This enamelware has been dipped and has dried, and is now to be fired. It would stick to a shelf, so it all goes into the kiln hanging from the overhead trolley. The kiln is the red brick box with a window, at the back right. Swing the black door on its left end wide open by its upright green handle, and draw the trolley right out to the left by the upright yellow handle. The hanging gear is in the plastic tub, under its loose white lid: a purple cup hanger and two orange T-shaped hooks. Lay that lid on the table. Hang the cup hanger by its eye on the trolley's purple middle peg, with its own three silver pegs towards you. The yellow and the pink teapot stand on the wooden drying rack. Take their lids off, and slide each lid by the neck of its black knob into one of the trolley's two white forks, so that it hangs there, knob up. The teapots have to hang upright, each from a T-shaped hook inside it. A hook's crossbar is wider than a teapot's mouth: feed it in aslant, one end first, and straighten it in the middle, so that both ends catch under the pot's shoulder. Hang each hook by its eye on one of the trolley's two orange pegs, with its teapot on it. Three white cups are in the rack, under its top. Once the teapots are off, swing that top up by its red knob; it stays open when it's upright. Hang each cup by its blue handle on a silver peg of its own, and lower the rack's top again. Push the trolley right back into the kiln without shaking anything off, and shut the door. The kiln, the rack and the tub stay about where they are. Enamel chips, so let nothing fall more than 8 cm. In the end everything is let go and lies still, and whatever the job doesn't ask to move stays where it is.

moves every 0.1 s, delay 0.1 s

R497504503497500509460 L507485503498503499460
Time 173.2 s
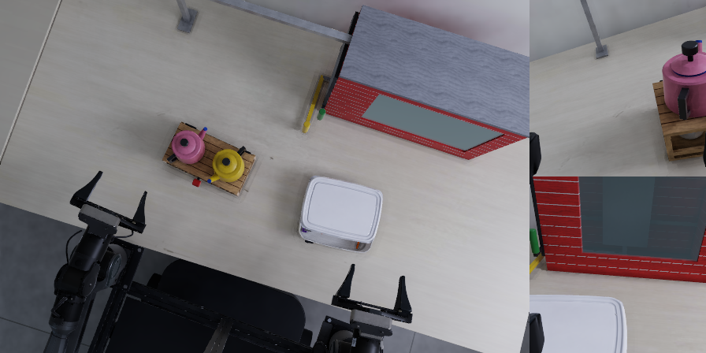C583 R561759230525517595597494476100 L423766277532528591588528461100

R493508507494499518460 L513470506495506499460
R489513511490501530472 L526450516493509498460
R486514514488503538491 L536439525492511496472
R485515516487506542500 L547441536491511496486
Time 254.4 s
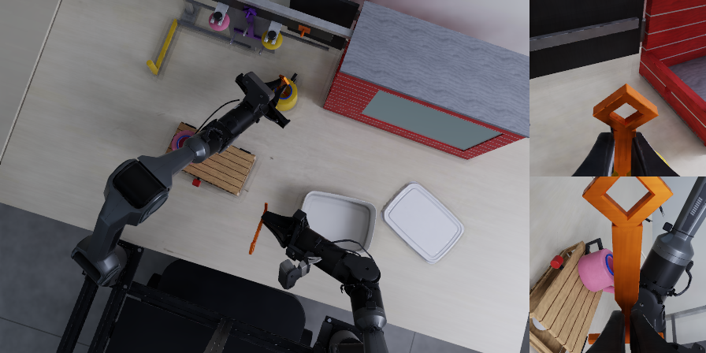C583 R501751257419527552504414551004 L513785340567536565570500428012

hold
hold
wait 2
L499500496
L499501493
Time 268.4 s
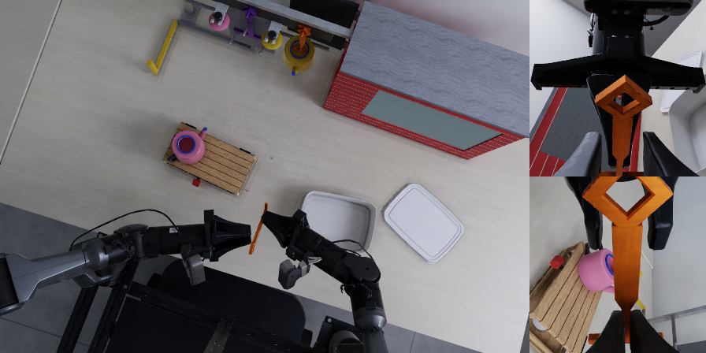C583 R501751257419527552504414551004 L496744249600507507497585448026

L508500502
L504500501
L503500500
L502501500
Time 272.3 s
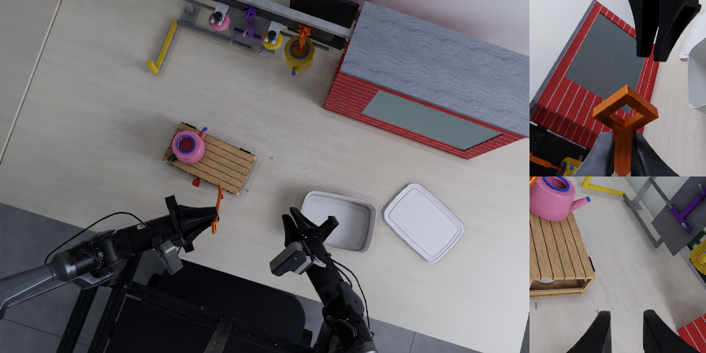C583 R515755261463543582571456555019 L472748263591512539515579441011

R512513505470526518500 L438522547479464501490
R511515504469524518500 L440521544478465500490
R508514502473519515500 L444521539477466499490
R506512501478515512500 L447520536476467498490
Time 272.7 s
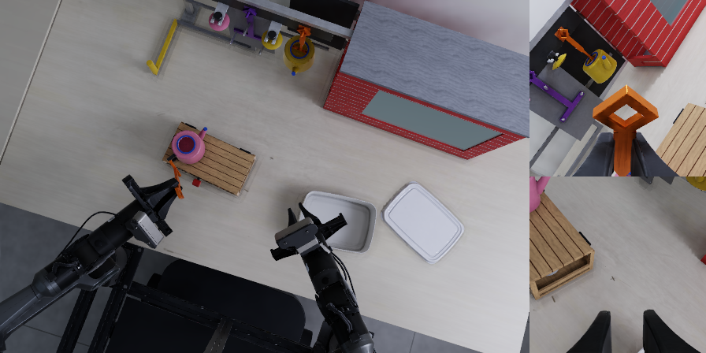C583 R518758264475562574591490540019 L451754278568523570542565437011

R505508500486509507500 L457514529479473497490
R504505500493504503500 L467508523483478497490
R502504500497502500500 L481505513489488498490
R502503500 L492503506494495499490
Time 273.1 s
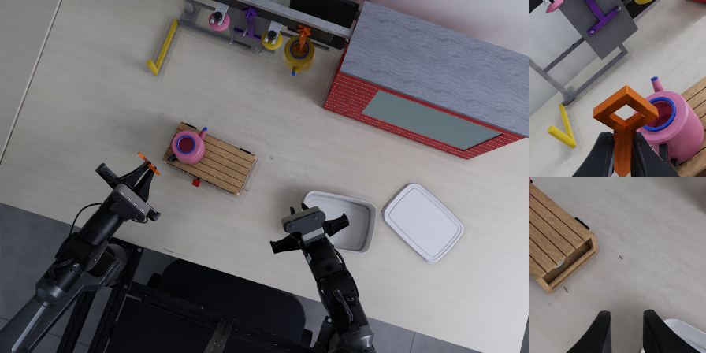C583 R519759264476568569594500533019 L440757286549534580561553440011

R502503500 L498502501497499500490
R502502500
hold
hold
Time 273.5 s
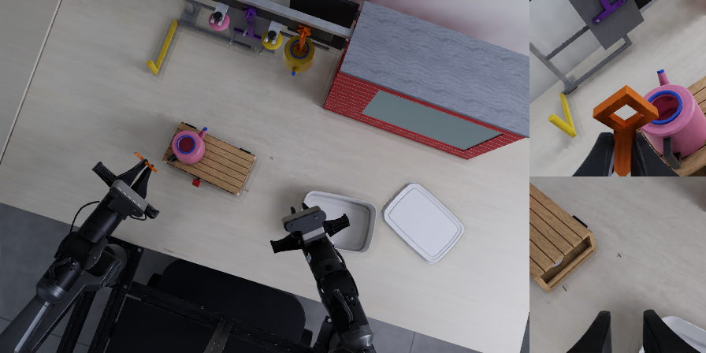C583 R520760264477569568595500532019 L439757287547536580563550441011

hold
hold
hold
hold
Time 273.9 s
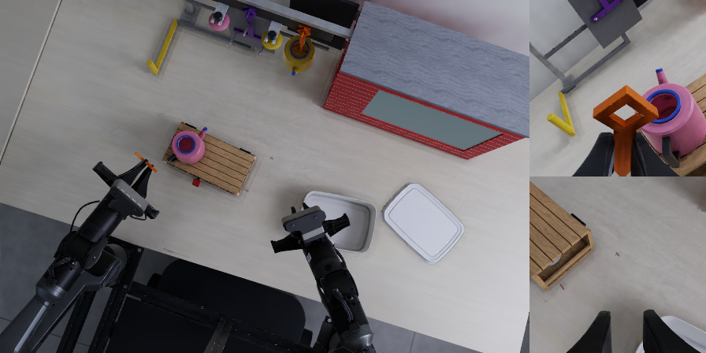C583 R520760264477569568595499533019 L439757287547537580562550440011

hold
L511501509500502500490
L523501518501504500490
L533498527503505499490
L538495532505506497490
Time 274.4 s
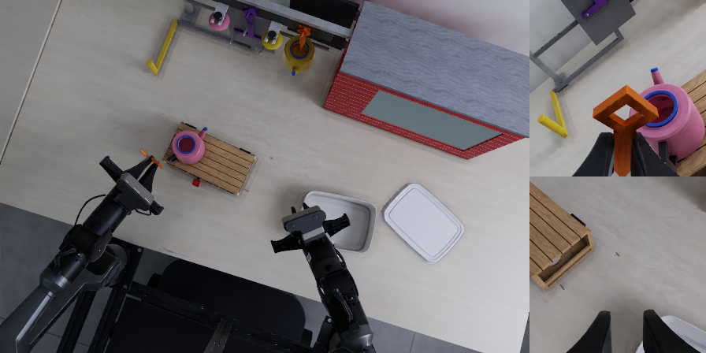C583 R520760264477569568595499532019 L443760290548540578560550437011

L538496529505507497490
L538498523504508497490
L532503509503508498490
L525507498502508498490
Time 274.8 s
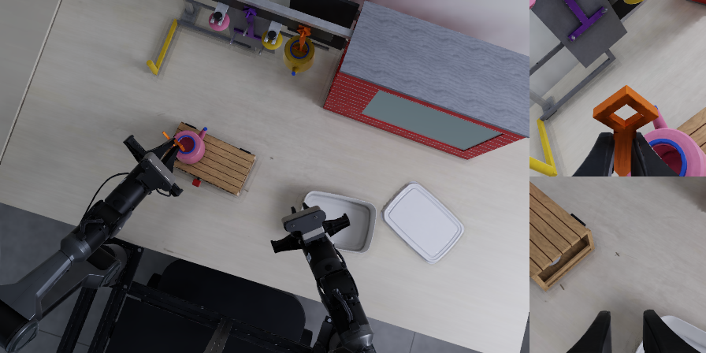C583 R520760264477569568595499532019 L455762300554540574555551433012

L518509490502507498490
L514510486502507498490
L511509483502507498490
L510508483501506499490
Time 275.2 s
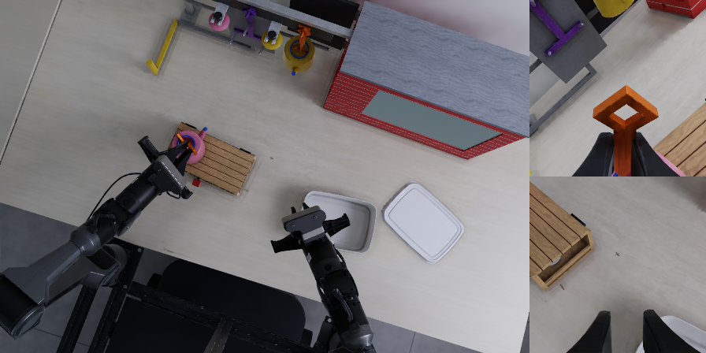C583 R520760264477569568595499532019 L460765297559538571551550430012

L507504488501505499490
L504501493501503499490
L501505497
L501510497
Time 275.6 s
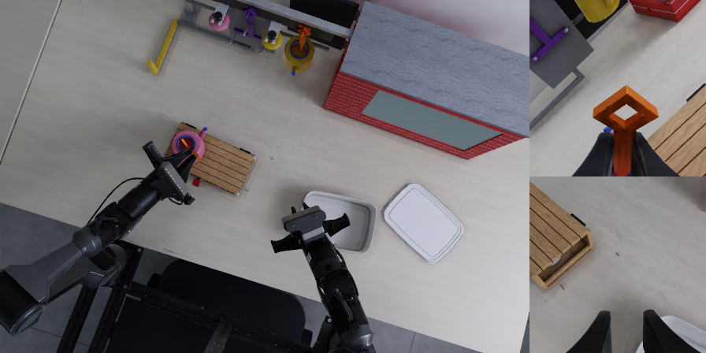C583 R520760264477569568595499532019 L462767295562538569549550429012

L498509500498497495490
L495504503495494491490
L493501505491491488490
L492501505489490486490
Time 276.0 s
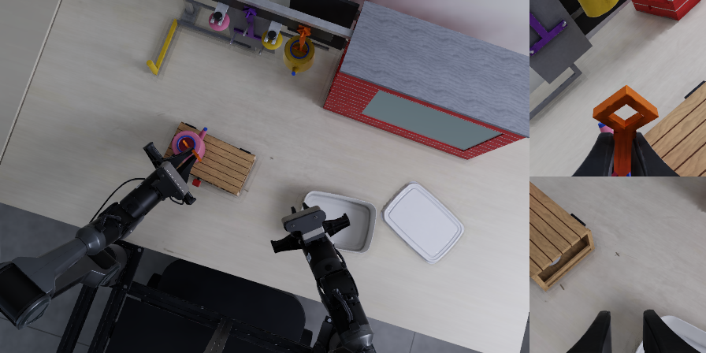C583 R520760264477569568595499532019 L461769296561538570554544429012

L491502505489490485490
L491502506489489485490
L491502505490489485490
L490502505490490485490
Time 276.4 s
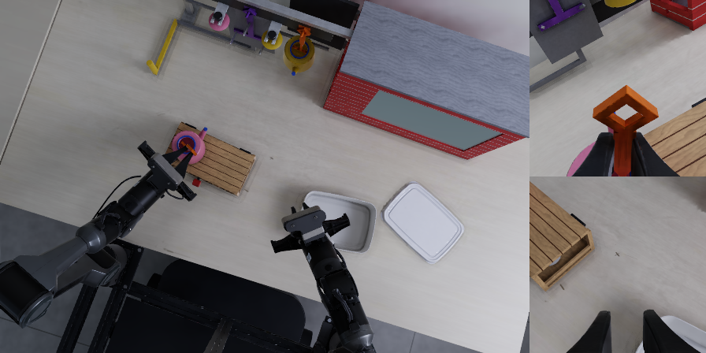C583 R520760264477569568595499532019 L459770298558538572568526432012

L488502505490489485490
L489503504490490485490
L492503501492490487490
L494503500494490489490
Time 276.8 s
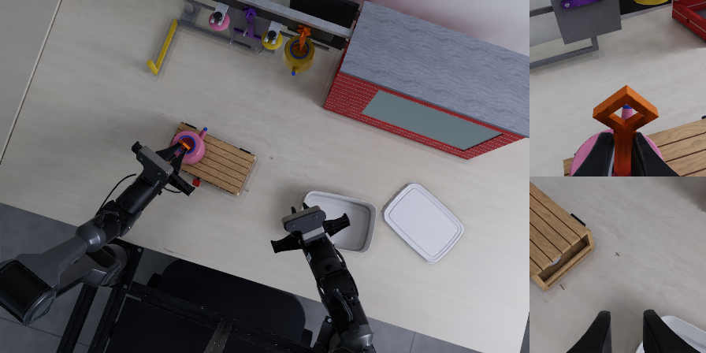C583 R520760264477569568595499532019 L455771300554538575579508439012

L495501500497491493490
L496500500499492496490
L497499499501493499490
L498499499501493500490
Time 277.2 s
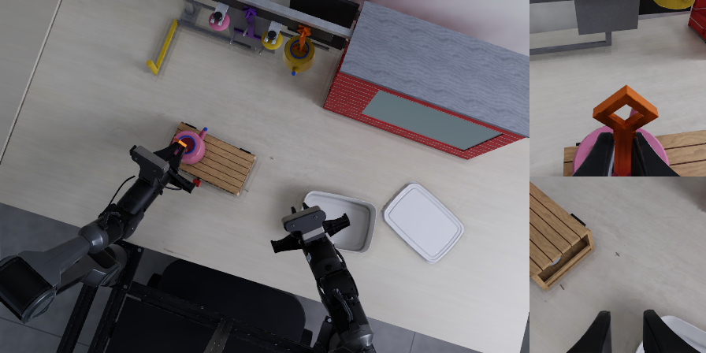C583 R520760264477569568595499532019 L454772300548538579585501447012

L498499500501491500490
L498498501502490500490
L498496501502489499490
L498496501502488499490
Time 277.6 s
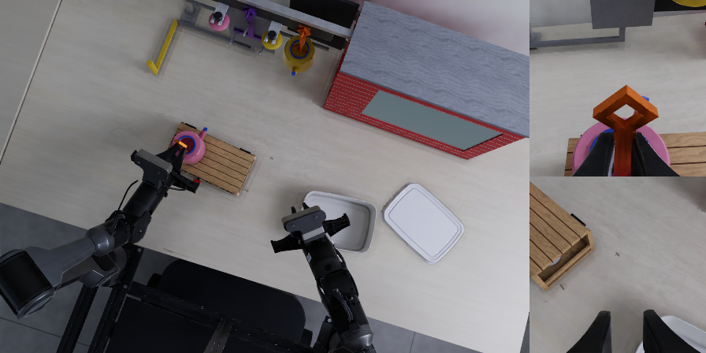C583 R520760264477569568595499532019 L454773299541539582589501455012

L499496501502487500490
L499496500502486500490
L499496500502486500490
L499497500502486500490
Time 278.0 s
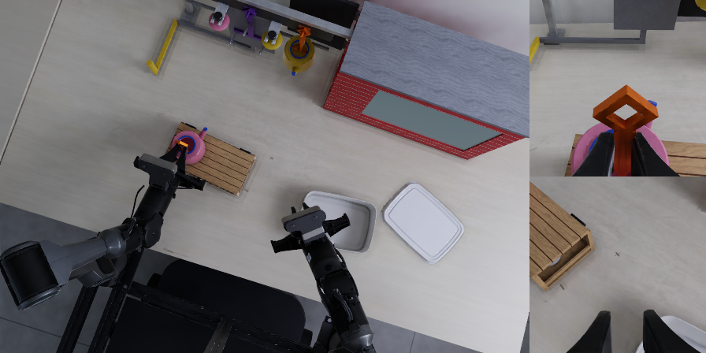C583 R520760264477569568595499532019 L454773299529539587595500468012

L499497500502490500490
L498497500502495501490
L498497500
L499496501
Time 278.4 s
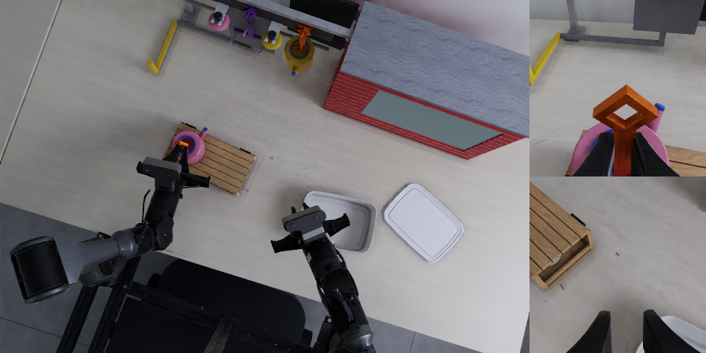C583 R520760264477569568595499532019 L454773299520539590598500478012

L499496501
L499496500
L499497500
L500498500
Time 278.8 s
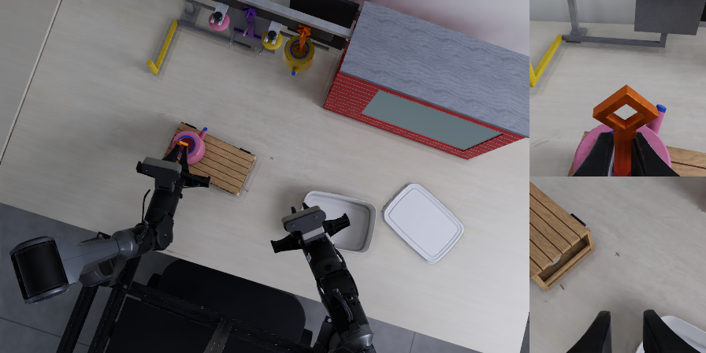C583 R520760264477569568595499532019 L454772299519538590598501479012

hold
hold
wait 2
L500496505
L500493510500499500490
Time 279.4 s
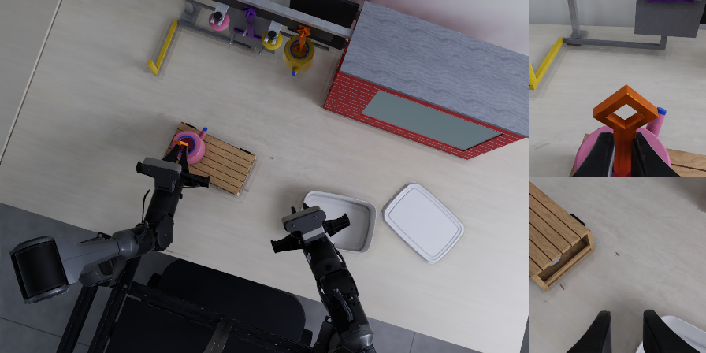C583 R520760264477569568595499532019 L454772299520537591598502478012

L501489510
L502486507
L502485503
L501486501
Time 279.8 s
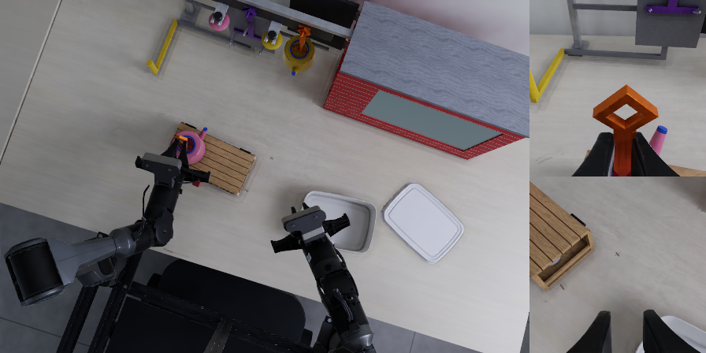C583 R520760264477569568595499532019 L455767302519536591598503478012

L500485500
L500484500
L500476502
L501469504
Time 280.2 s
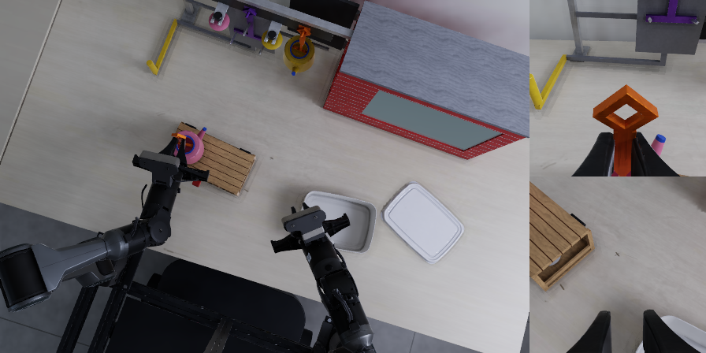C583 R520760264477569568595499532019 L454762302519537591598503479012

L502470518498498499490
L503475531497496499490
L504482546497496498490
L506487556496497499490
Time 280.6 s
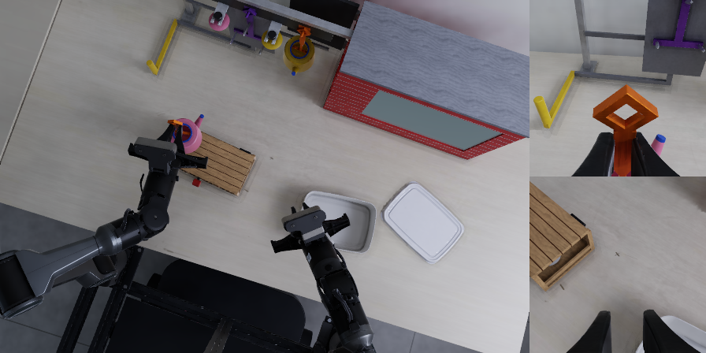C583 R520760264477569568595499532019 L454753309515537591599502483012

L508490561497499499490
L510489563
L510488563500504499490
L509487563500506499490
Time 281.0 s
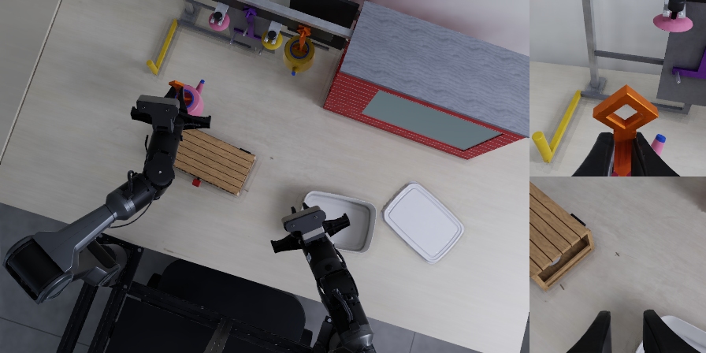C583 R520760264477569568595499532019 L456751331511540591599501487012

L509487563501508499490
L509486563502509499490
L509488557503510500490
L509489551503510500490
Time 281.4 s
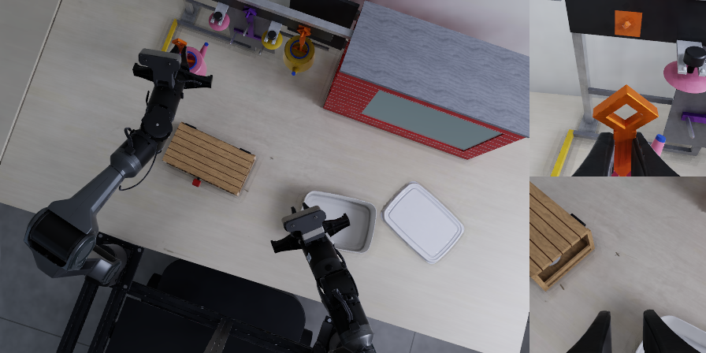C583 R520760264477569568595499532019 L457748353517539590598500481012

L509495542502508500490
L510499536501506500490
L509501529501505499490
L508501523501504499490
